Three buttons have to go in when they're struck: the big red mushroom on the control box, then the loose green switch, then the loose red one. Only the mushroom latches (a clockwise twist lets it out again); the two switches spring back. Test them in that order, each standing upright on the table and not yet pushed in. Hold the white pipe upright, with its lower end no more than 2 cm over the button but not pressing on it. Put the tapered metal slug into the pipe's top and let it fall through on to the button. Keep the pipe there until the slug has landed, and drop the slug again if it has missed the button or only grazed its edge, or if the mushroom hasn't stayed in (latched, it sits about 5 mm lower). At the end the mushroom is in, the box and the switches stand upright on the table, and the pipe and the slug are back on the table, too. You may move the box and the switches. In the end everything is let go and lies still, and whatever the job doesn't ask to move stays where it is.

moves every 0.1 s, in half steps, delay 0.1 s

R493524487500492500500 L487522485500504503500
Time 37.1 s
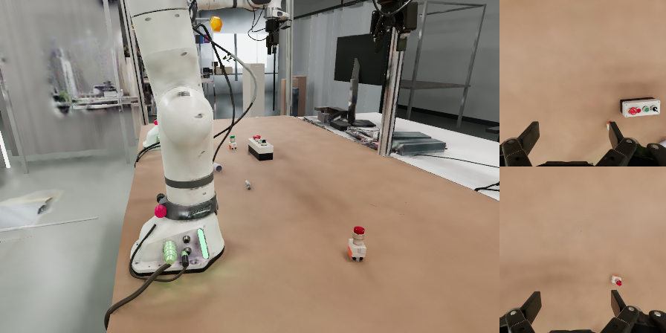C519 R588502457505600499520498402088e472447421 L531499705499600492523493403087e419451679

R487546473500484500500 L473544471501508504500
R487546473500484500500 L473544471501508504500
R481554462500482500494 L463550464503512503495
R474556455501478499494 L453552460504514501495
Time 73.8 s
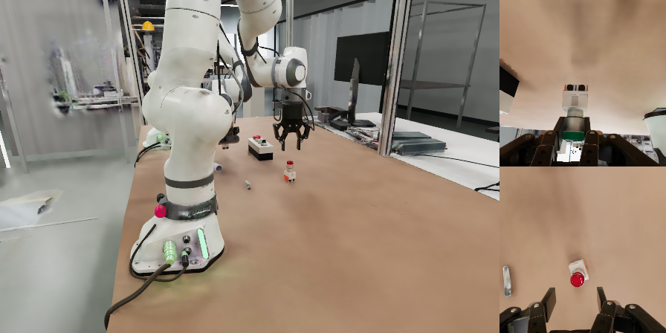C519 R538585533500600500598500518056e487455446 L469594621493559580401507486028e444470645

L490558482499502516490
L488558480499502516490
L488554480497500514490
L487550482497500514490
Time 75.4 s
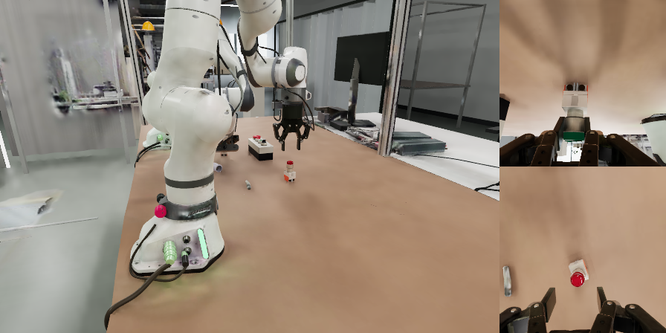C519 R538585533500600500598500518056e487455446 L468602618489559580401499487028e449476643

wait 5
L500496500499500499530
L500496500499500499530
L499496501499500499530
L497494506501500499523
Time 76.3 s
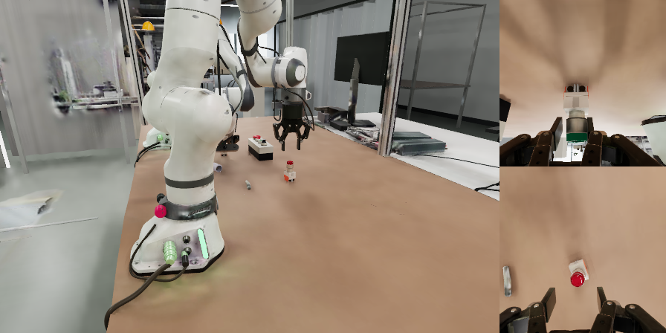C519 R538585533500600500598500518056e487455446 L468602617489561579401500487048e449476643

L497492511503500500510
L496492510
L496492510
L497494509
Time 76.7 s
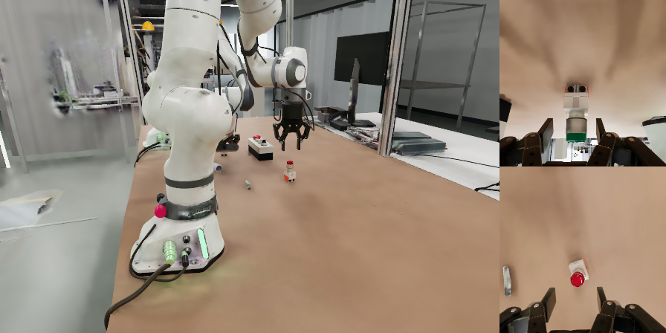C519 R538585533500600500598500518056e487455446 L468602618490560579401500487058e448476643

L497496506
L499496504
hold
hold
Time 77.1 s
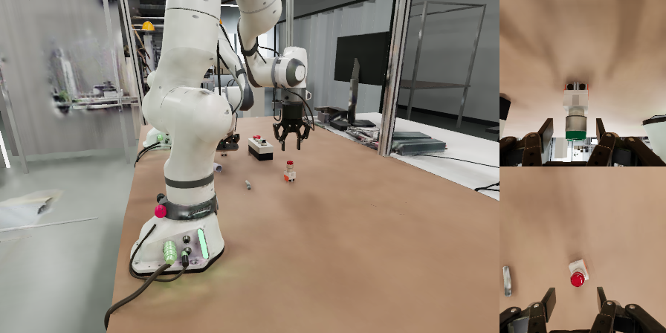C519 R538585533500600500598500518056e487455446 L468602619490560579401500487058e448475643

L499470499
L499442499
R472502489496500499500 L494418486494496497500
R444504480490502499500 L487404476486492495500
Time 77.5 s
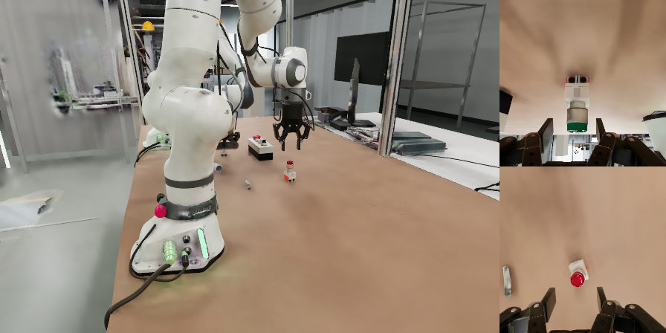C519 R538585533500600500598500518056e486455446 L468597618490559580401500487058e446472645

R443502478490502499500 L487424479486492495500
R430502474489502497500 L484454479480492492500
R425502472487502496500 L481486476477490492500
R415506465484502496500 L477510469472486492500
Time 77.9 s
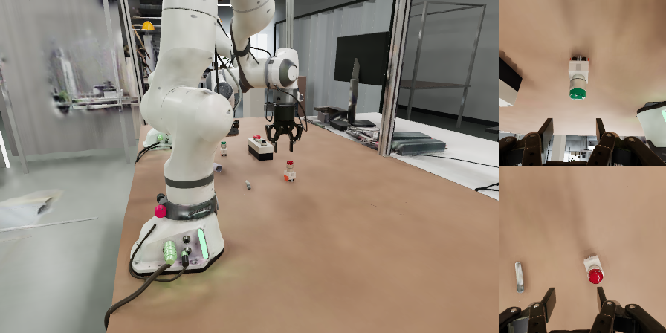C519 R529586529500600494599501517056e483454445 L468586615491566575401504484058e439465648

R429504473487502496500 L480516475476488493500
R429510473487502496500 L481516471474486492500
R429516470484502496500 L481514465474484489500
R420522467484502496500 L478512459470482488500
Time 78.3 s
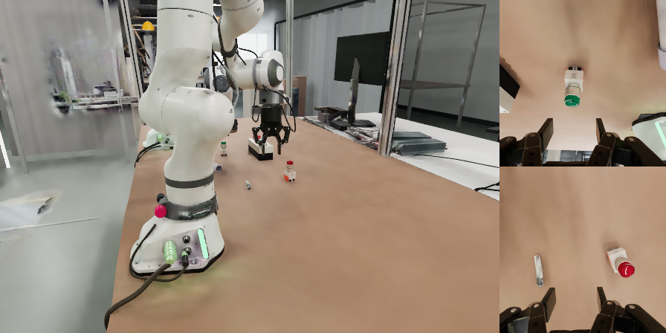C519 R517588525502599486599501516056e479453444 L466588611490574566402504480058e434461651

R435518476487502496500 L482508466476484488500
R436528477487502496500 L482504466474484486500
R439538477484502496500 L482504464471484486500
R433548474482502496500 L482506458470482485500
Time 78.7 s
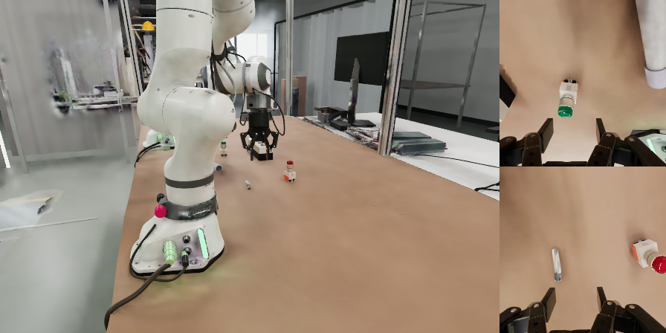C519 R507592520503598479599500515056e477453445 L463590607490582556403506475058e430458653

R447542485487500499500 L488502469476484488500
R455554495489500500500 L487502462473482485500
R465564499489502500500 L482504452464480482500
R476556505490502502500 L479506441456476480500
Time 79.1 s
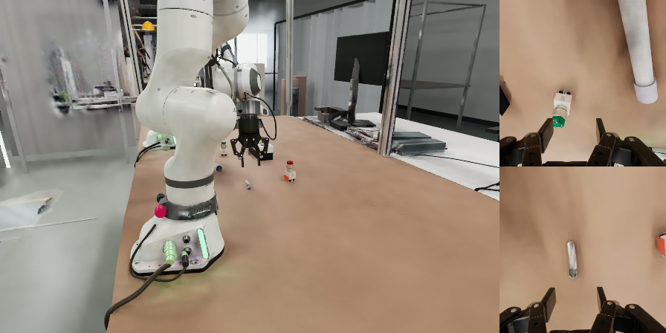C519 R500597516505596472599499515056e477453447 L461592602492589544406507468058e423454655

R482544510493502502500 L481504442456476477500
R489528517 L482502447456474474500
R496516524 L485500447456474474500
R496510527 L486498445456474474500
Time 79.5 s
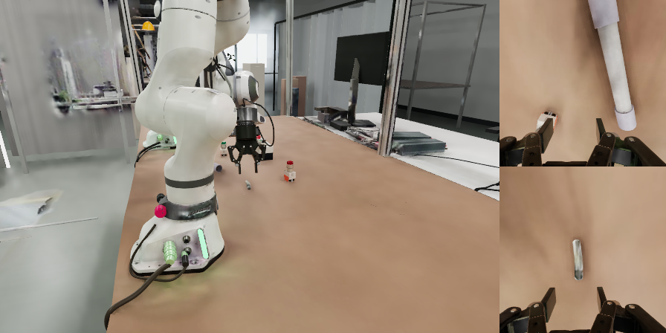C519 R498601514505595469599500515056e478455450 L457595593496598522410506457058e413450656

R496510527 L488498444456474474500
R495510523 L489496442456474474500
R496510516 L489496442457476475500
R499508507 L492494453466480481500
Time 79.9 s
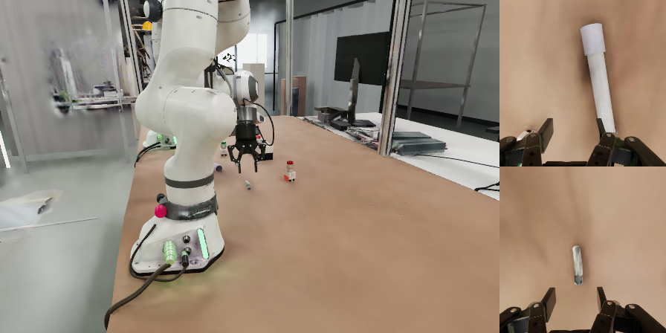C519 R498602517505595469599500515056e479456452 L455597586506600500415505448058e404448655

R501504501 L492492456471482484500
L494490455474482486500
R504496496 L495488453476484488500
R504494496 L495488456479486490500
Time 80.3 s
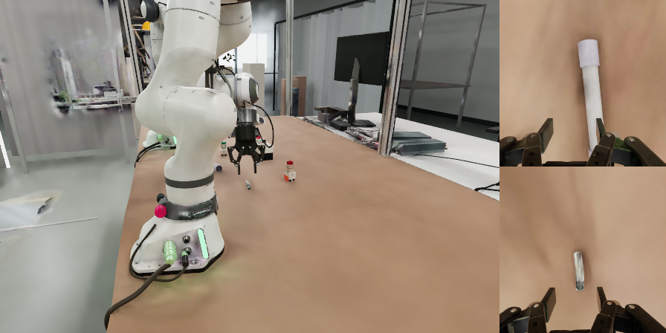C519 R497603518504595469599500515056e480457453 L453598583513598488419504442058e402448655

R503494494 L496490460481488493500
R501494496 L499490460481490493500
R501494496 L496492458480490495500
R501494496 L495494453477488498500
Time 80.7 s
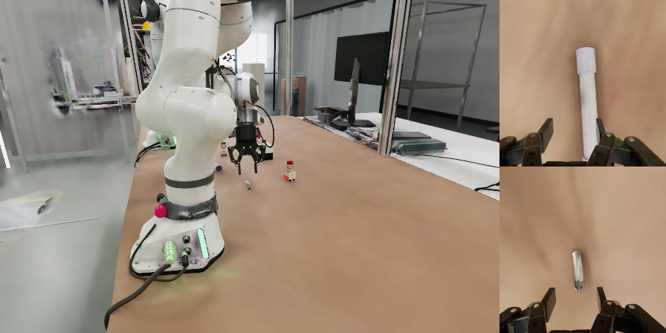C519 R498603518504595469599500514056e480457453 L453597581520597484420506440058e402448655

R501496496 L495498456480490503500
R500496497 L494500458485492507500
R500496497 L494500458489494509500
R500496497 L496496455489496509500
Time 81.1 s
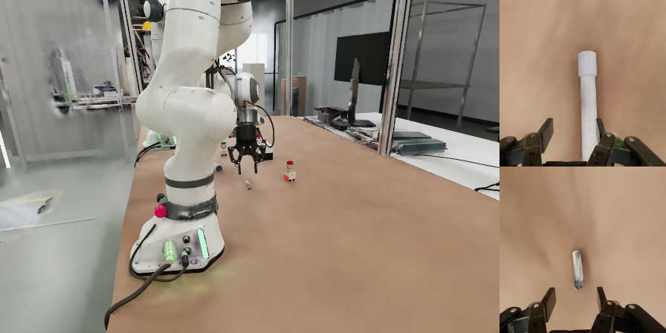C519 R498603517504595469599500514056e480457453 L452597581522596481422505437058e404448656

R500496497 L498494456489496506500
R500496497 L499494458489496506500
R500498497 L499498463490496507500
L497502475494498506500
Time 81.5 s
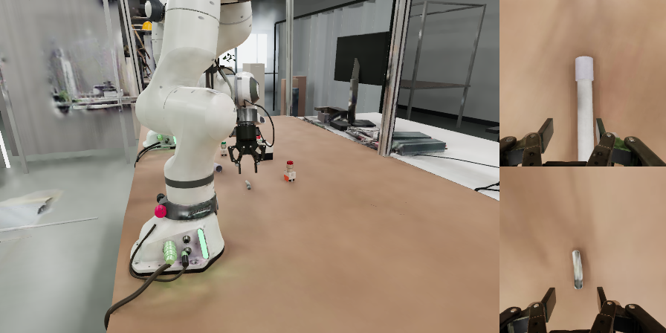C519 R498602518505595469599500514056e480456453 L452596578522595478423503436058e407449656

R499502496 L497504486497498506500
R499502496 L496504496
R499502496
L503498506
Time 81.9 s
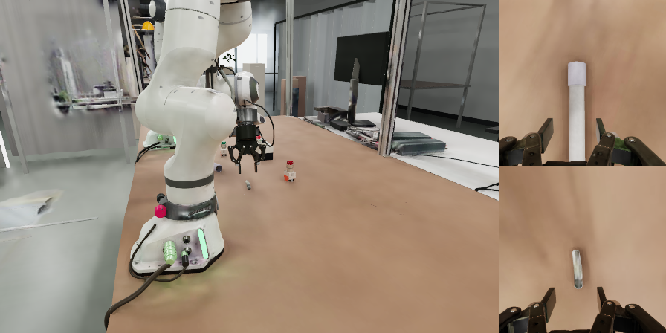C519 R498602517505595469599500514056e480456453 L451597575519595476423499436058e410450656

L504496507
L506496506
L506496506
L506496506
L504496507
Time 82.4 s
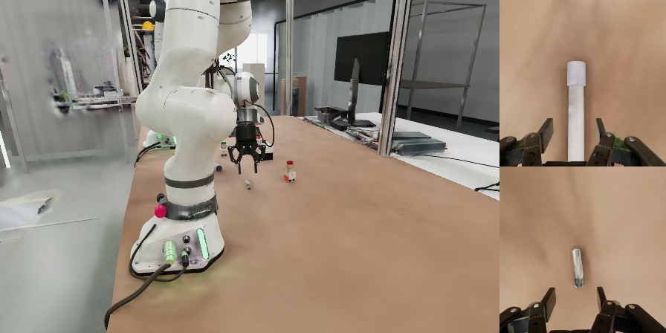C519 R498602517505595469599500514056e480456452 L451597575518595476424498435058e411450656

L503496506
L503496506
L503496506
L503496506
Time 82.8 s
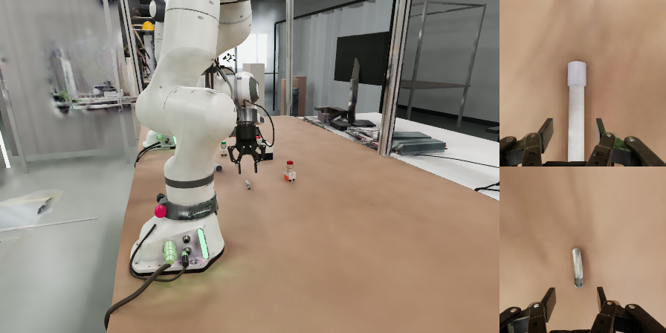C519 R498602517505595469599500514056e480456452 L452597575518595476424498435058e410450656

L503496506
L500498506
L499498507
L497500506
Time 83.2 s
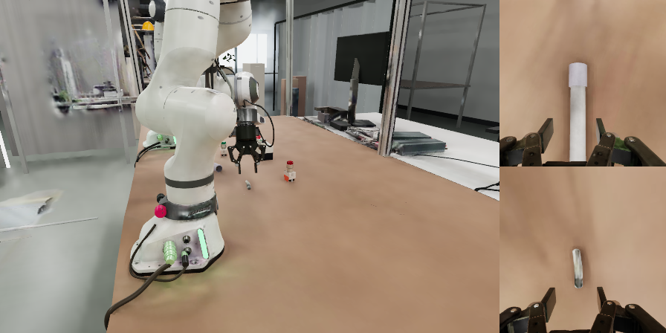C519 R498602517505595469599500514056e480456452 L452597575519595476423499436058e410449656

L499502504
hold
hold
hold
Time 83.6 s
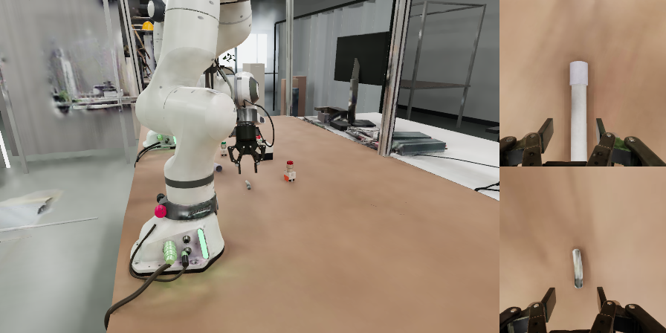C519 R498602517505595469599500515056e480456452 L452597576520595477423500436058e409449656

hold
R500520503501498501500 L499524499
R500534503 L497542497
R500542503500496500500 L497550492e592530486
R503546503 L495560479499498507500
R503546506 L492564473499500510500
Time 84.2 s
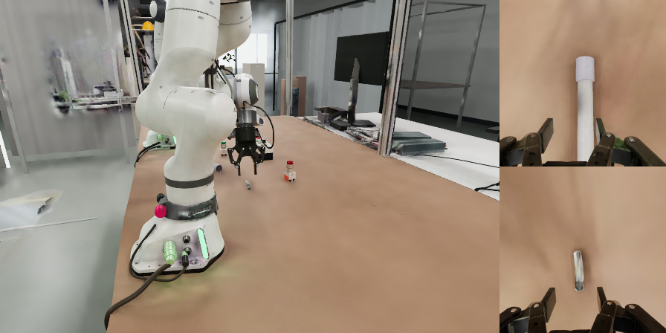C519 R497605517505595470599500517056e481457453 L453599579524594477424504435058e413450656

R503544506 L492564473497500511500
R502540507 L493560476497500511500
R503536508 L493554479499500510500
R503532508 L493548479500500508500
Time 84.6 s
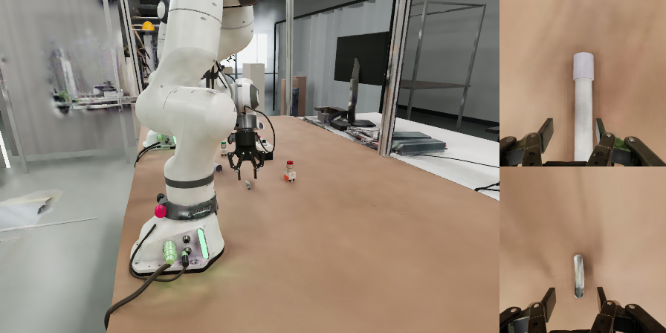C519 R497608516505595470598501518056e482458455 L453604578523594477424503435058e420453654

R503530508 L491544480500500508500
R504530510 L491544480499500507500
R503532511 L490542482499500507500
R502528510499506499500 L491538483499500507500
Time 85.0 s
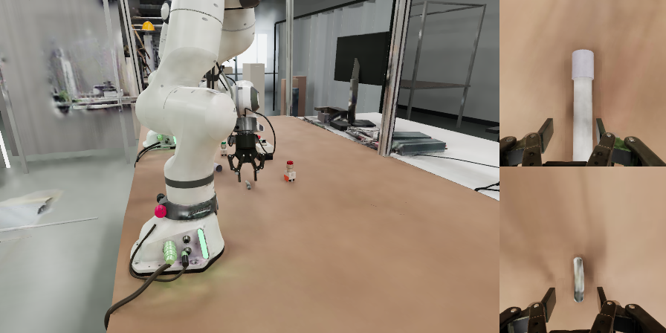C519 R498610516505595471598501519056e483459456 L453607578523595477424503435058e424455653

R502524510499506499500 L490534482499500507500
R502520510497506497500 L491530483499500507500
R503518511497506497500 L490528485499500507500
R503518511497506497500 L490528485499502507500
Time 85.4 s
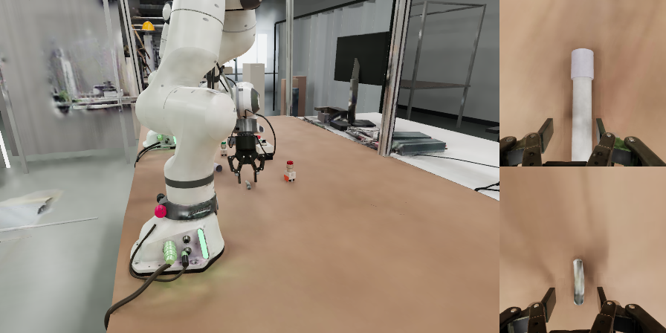C519 R497611516504595471598501519057e484459457 L453608577523595477424503435058e426456653

R503518511497506497500 L491528486499502507500
R502516513 L490528487500500508500
R500514511 L489524492500500508500
R500508508 L490518496
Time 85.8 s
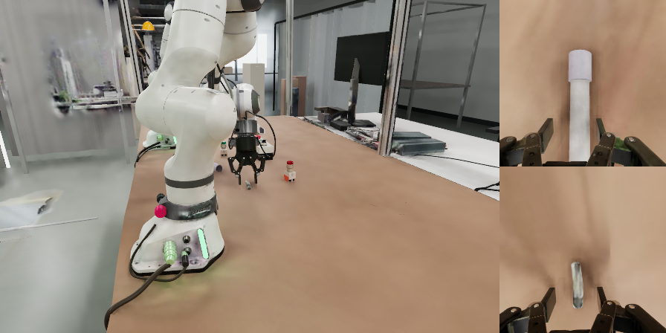C519 R498613517505595470599500516056e484461458 L452610576521595476424501435058e428457652

R501502504 L493510499
hold
R501492496 L501494501
R500492494 L503492503
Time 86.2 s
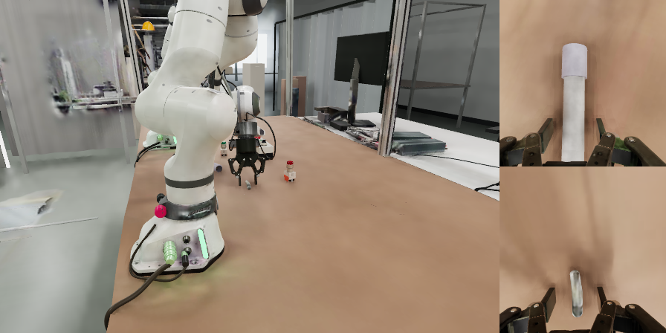C519 R498614518504595470599501516056e485462460 L451612575519595476424499435058e431459651

R500494494 L503492503
R499494496 L501492504
R500494497 L501492504
R500494497 L501492504
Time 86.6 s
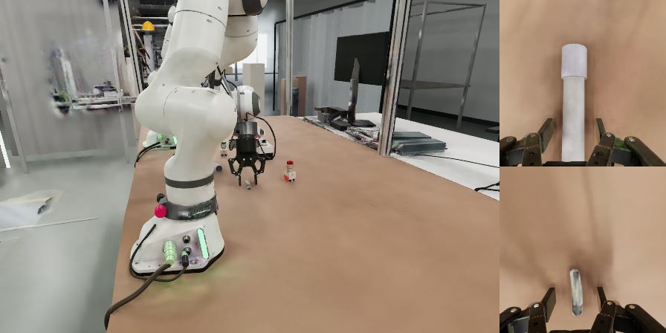C519 R498614518504595469599501516056e485462460 L451612575519595476424499435058e431459651

R500494497 L501492504
R500494497 L501492504
R500494497 L501492504
R500494497 L501492504
R500496497 L499494504
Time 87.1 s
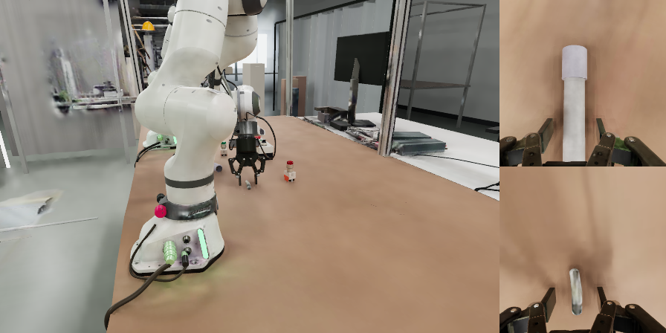C519 R498613518505595469599500516056e485462460 L452612575519595476423499436058e431459651

R499498496 L496496504
R497500497 L493500504
R496502496 L493500504
R496502496 L494500503
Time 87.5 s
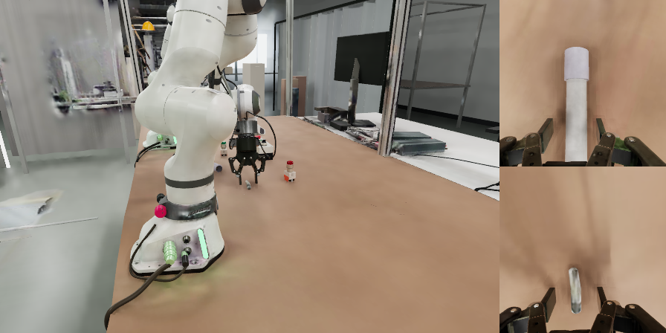C519 R498613518505595469599500516056e485461459 L452611576520595476424500436058e430458651

R497502497 L496500499
hold
hold
hold
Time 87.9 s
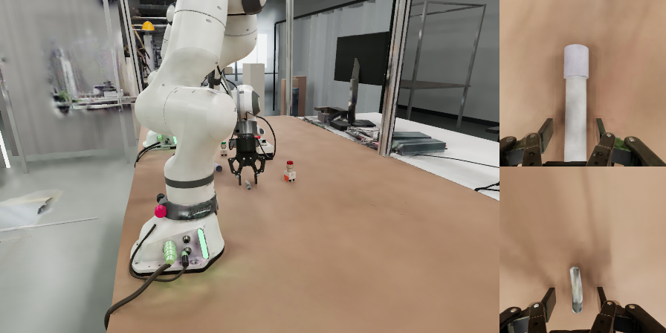C519 R498613518505595469599500516056e485461459 L451611576520595477424500435058e430458651

hold
hold
R500500500501500501460 L501500499500500500460
R500500500501500501460 L501500499500500500460
R500500500501500501460 L501500499500500500460
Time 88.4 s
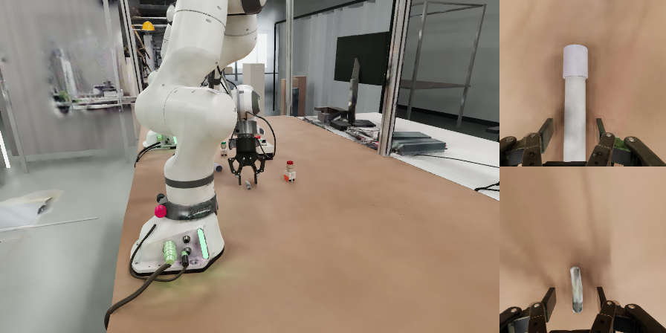C519 R498613518505595469599500516040e485461459 L451611576520595477424500435041e430458651

R500500500501500501461 L501500499500500500460
R500500500501500501477 L501500499500500500473
R500500500501500501485 L500500500500500500473
R500502500500500500486 L500500500500500500473
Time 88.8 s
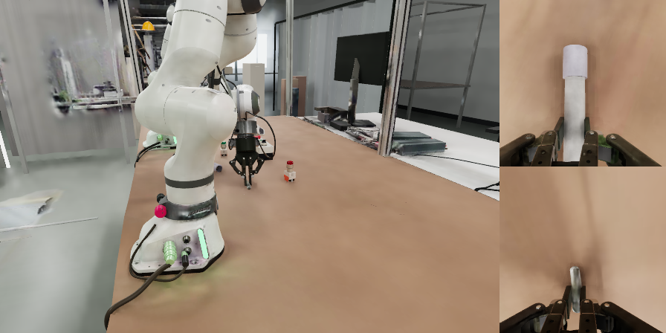C519 R498613518505595469599500516015e484461459 L451611576519595477424500435027e430458651

R500500500500500500486
R500500500500500500486
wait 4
R500476500 L500474500
R500450500 L500450500
R501432499 L503432503
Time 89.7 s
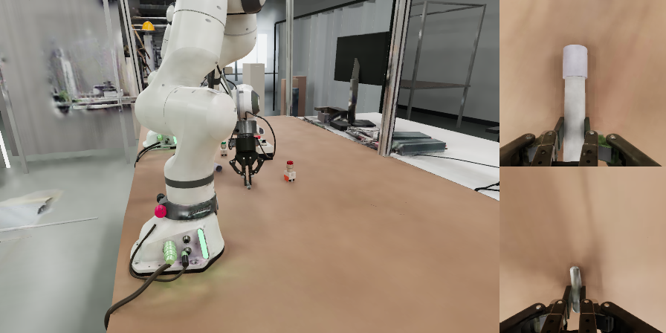C519 R498612518505595470599499516014e484460458 L451610574518596477424498435027e427457652

R499420496 L506422511
R497438494 L505442518500500492490
R493462493 L502464521500500492490
R491484492 L497484517
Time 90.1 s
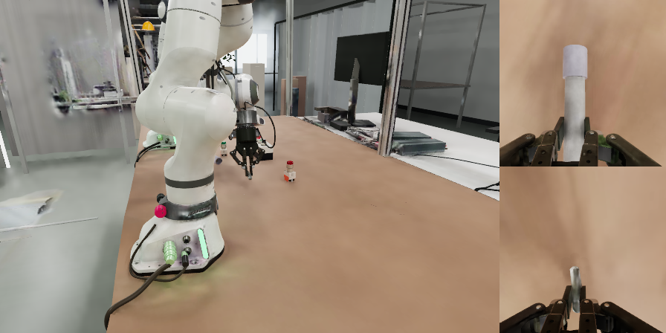C519 R499603519507595471599497517014e481457453 L452601575519595476423500436027e419452655

R490496493497500506490 L496494507
R491498494496502507490 L497498500
R493498499497502506490 L497498497
R494496500 L497498497
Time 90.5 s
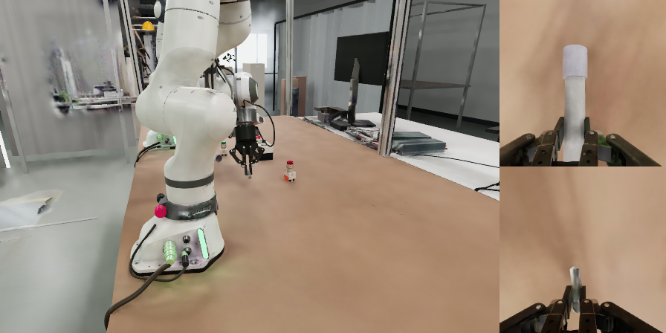C519 R498602517506595470599499516014e480456452 L452600576520595477423500436027e416451655

R497496503
R499496504
R500496506
R502496507
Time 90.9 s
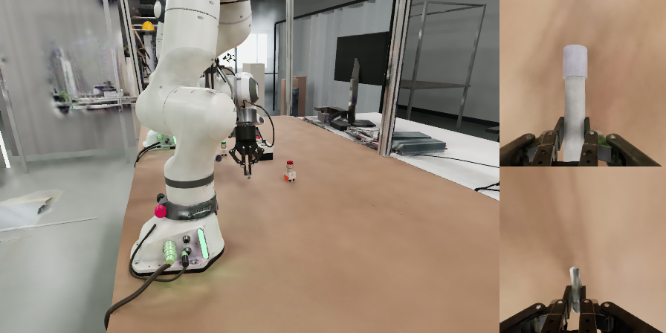C519 R498602517505595469599500516014e480456452 L451600576520595476423500436027e416451655

R500498506
R499500504
R499500501
hold
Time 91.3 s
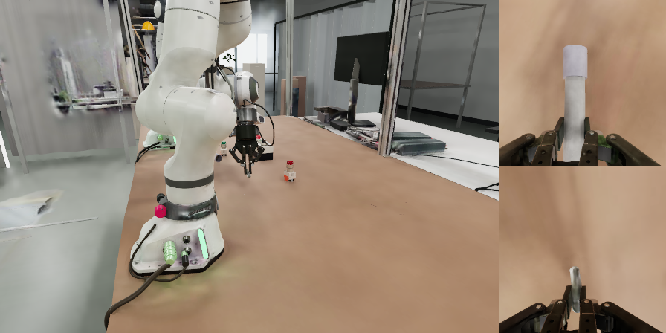C519 R498602518505595469599500516014e480456452 L451600576520595476424500435027e415451655

hold
R505484524510498504490 L512492511508506497490
R507464548520496508490 L523484522515514495490
R511464546520496508490 L525484526517516494490
R515452553524494507490 L533482538521520490490
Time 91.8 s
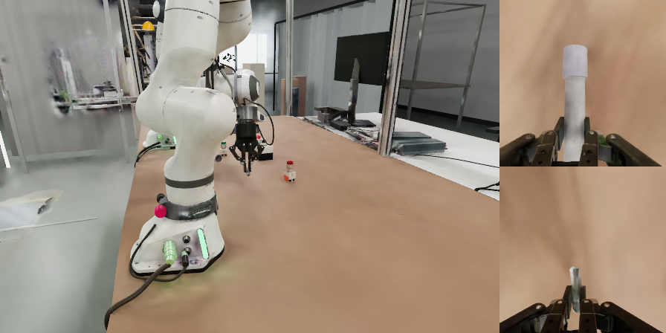C519 R498599522502597475598503517014e479455451 L453599576518596478422501438027e413450656

R517448558528494508490 L535480542525520488490
R515444568533492509490 L536476540528524488490
R518440570536492509490 L538472542531526488490
R520438572537492511490 L539470540531528488490
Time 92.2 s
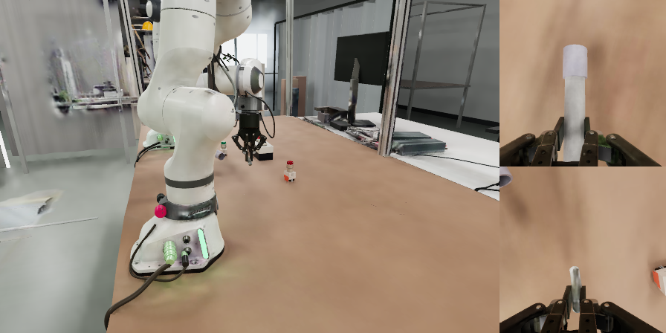C519 R499591532496599489598506521014e478453447 L457596581521597487417510445027e405449656

R520440569536494509490 L536470538531528488490
R520440569536494509490 L536470532531528491490
R520440572536494509490 L536468526531528491490
R518444570534494508490 L533468521530528492490
